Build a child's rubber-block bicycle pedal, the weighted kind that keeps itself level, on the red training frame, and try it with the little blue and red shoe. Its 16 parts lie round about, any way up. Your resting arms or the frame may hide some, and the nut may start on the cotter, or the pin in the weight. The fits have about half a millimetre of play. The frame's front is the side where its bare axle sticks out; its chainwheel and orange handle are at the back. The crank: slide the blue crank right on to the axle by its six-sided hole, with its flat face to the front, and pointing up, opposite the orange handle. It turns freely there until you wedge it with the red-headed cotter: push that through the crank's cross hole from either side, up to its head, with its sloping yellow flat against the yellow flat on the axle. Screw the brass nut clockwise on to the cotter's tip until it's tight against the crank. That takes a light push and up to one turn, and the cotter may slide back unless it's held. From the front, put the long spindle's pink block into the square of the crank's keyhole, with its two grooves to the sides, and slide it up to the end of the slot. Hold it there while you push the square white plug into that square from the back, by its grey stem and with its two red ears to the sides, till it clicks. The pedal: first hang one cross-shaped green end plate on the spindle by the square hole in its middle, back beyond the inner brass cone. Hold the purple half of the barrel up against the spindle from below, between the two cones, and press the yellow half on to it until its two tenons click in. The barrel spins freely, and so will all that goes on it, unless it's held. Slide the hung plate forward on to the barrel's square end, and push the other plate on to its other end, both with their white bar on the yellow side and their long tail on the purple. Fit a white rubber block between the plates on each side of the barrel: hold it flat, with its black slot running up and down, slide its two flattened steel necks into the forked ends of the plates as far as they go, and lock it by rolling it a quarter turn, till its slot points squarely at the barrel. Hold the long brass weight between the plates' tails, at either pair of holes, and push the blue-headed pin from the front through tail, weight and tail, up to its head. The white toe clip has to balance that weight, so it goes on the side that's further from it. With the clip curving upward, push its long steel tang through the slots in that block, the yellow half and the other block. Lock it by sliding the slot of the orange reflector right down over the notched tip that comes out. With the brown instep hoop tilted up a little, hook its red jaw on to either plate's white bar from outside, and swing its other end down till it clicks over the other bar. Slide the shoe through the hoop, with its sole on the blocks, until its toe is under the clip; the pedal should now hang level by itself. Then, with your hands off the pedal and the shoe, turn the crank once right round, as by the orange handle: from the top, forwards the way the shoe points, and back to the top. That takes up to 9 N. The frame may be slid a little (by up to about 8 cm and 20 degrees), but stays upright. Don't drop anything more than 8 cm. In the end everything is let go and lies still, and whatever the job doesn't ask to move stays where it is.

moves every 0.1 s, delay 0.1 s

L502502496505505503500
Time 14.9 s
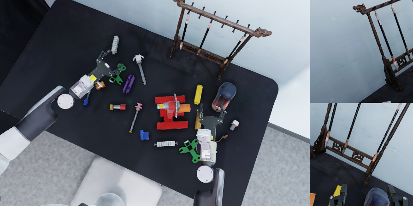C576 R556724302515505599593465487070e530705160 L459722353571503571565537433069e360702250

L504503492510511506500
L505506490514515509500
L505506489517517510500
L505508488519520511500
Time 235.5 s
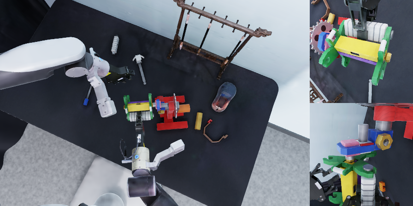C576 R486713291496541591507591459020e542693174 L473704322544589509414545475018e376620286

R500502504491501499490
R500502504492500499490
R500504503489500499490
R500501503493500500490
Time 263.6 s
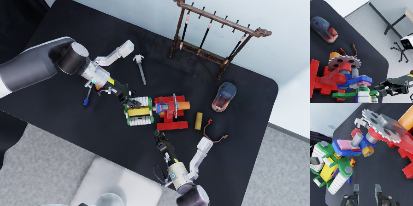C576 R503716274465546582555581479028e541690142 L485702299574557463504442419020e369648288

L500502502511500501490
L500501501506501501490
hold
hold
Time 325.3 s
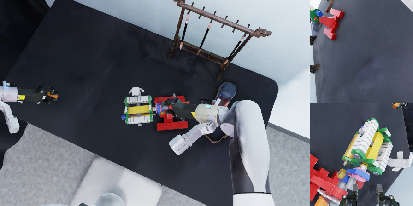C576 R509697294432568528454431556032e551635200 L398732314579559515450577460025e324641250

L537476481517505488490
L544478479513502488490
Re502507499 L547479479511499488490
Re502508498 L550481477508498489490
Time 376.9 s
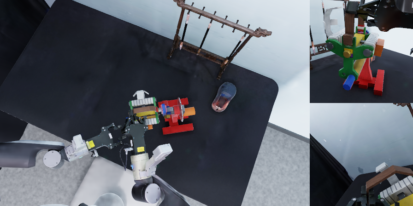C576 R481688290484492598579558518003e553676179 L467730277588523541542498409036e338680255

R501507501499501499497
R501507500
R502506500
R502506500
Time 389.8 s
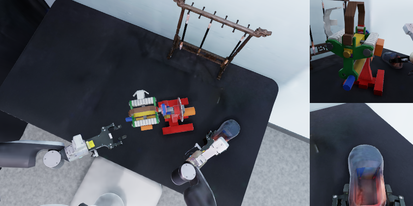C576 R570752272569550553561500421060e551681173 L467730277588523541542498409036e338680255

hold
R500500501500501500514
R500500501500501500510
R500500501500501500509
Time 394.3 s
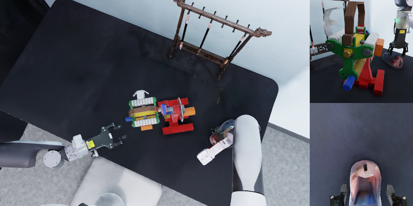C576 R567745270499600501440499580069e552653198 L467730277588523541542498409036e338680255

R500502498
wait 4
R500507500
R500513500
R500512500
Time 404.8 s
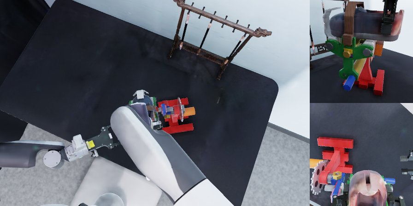C576 R493698276506600507402507480061e533610210 L467730277588523541542498409036e338680255

R498500506
R499500504
hold
hold
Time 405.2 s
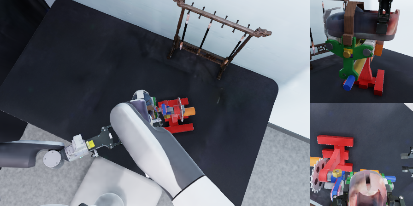C576 R493697277506600507402507480061e532611211 L467730277588523541542498409036e338680255

hold
R499501500500501500514
R499501500500501500509
R500500500500500500508
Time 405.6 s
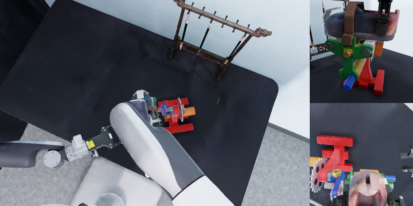C576 R493698277506600507402507480064e532611211 L467730277588523541542498409036e338680255

hold
hold
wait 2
R500494499 L491497496
R500489499 L482495491
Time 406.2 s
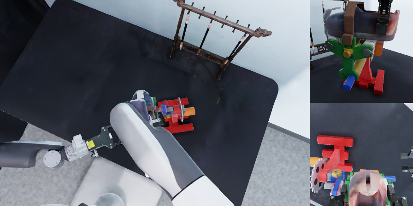C576 R493697277506600507402507480068e532610211 L467729277588523541542498409036e337679255

R501485498501502503500 L472496487
R503484497502504506500 L468495485
R504484495502507511500 L470496486
R505485495503509515500 L474497487
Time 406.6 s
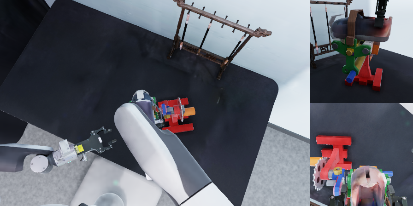C576 R493692276499600508401501484068e535609206 L457726272589522541542498409036e332671254

R510489496503513520500 L485499492
R512493496503516523500 L494501497
R516498498502518525500
R518501500502519525500
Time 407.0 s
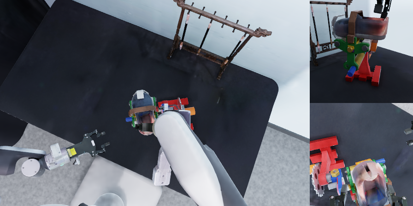C576 R497688275474595516404473503068e546615195 L452726270588523541542498409036e329666253

R522506505500521524500
R523508507499521524500
R528514512497523522500
R532520513496524520500
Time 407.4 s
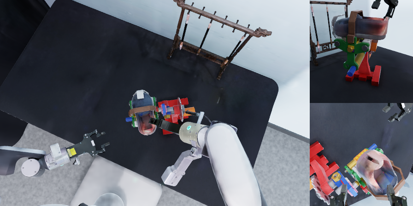C576 R505689278449581528423442528068e555625184 L452726270588523541542498409036e329666253

R534526515495524517500
R535531515493524516500
R536536515492522512487
R537540514492522509487
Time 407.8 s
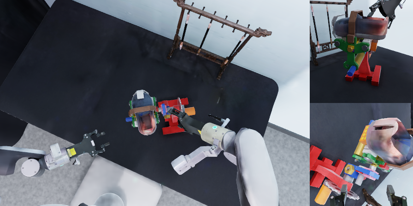C576 R519698285443571542453430554067e558634181 L452726270588523541542498409036e329666253

R534543512492520507491e501521505
R533545510492519505500e500522507
R528543508493516502500
R524540506494513501500
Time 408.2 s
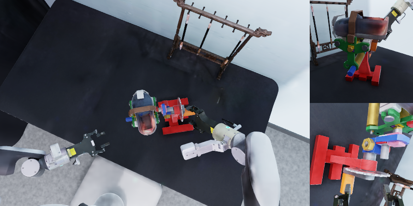C576 R533715290450571550477433571057e558641183 L452726270588523541542498409036e329666253

R520534504495510500500
R517531503495509499500
R508517502497505500500
R501506500
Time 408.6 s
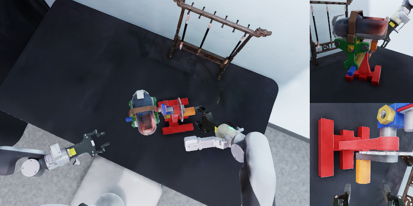C576 R541727292458574552488438578057e558645187 L452726270588523541542498409036e329666253

hold
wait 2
R494510506
R490517510
R490516508
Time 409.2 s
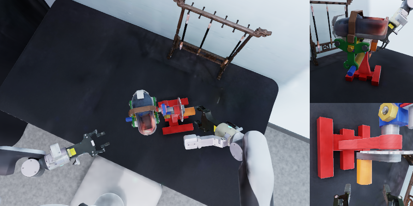C576 R540729294458574552489439578057e557646189 L452726270588523541542498409036e329666253

R493513506
R495512507
R494511507
R495509505500499500500
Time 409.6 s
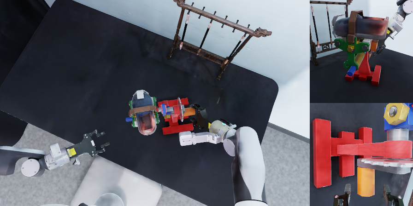C576 R538735297458574552489439578057e555649193 L452726270588523541542498409036e329666253

R495507504
R497505503
R497505504
R497505504
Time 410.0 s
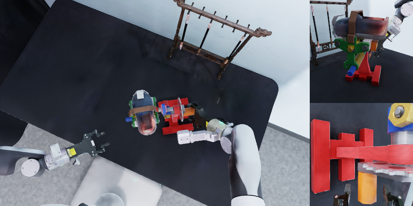C576 R536737298457574552488439578057e554650195 L452726270588523541542498409036e329666253

R496506504
R497505504
R498502502
hold
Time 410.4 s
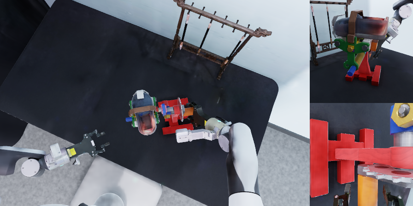C576 R535739299457574552488439578057e553652197 L452726270588523541542498409036e329666253

hold
hold
R500500501501500500460
R500500500501500500460
R500500499500500500460
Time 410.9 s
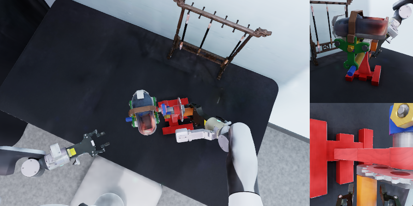C576 R535739300457574552488438578039e553652197 L452726270588523541542498409036e329666253

R500500500500500500469
R500500500500500500469
R500500500500500500469
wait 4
R501502492
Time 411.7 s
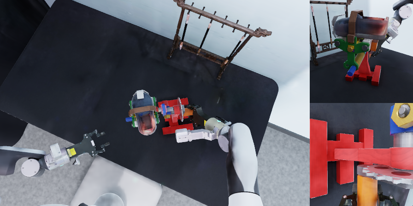C576 R535739300458574552488438578032e553652197 L452726270588523541542498409036e329666253

R502504484499499500490
R503500480
R503497480
R503493480
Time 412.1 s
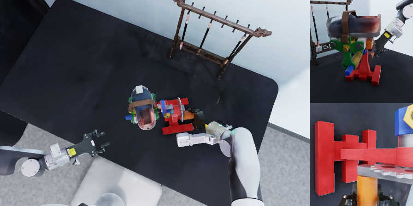C576 R536738295457574552488438578032e555650193 L452726270588523541542498409036e329666253

R503490481
R503486483500500499490
R502483485
R502481489
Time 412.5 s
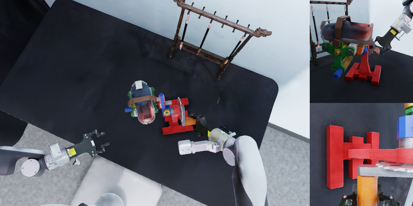C576 R537733289457574552488439578032e558647185 L452726270588523541542498409036e329666253

R501480491
R501478495
R501477497
R500477501
